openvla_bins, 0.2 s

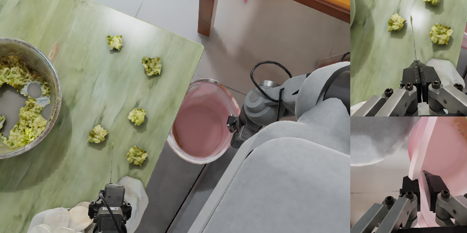R 179 45 1345, -14 20 97, -94 -33 -7, 11. L -154 168 1041, -13 -36 92, 98 8 17, 1. Camera 1707, 0 -17 -99

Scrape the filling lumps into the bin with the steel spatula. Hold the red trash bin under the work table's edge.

114 141 117 128 125 111 0 127 128 128 128 128 128 0
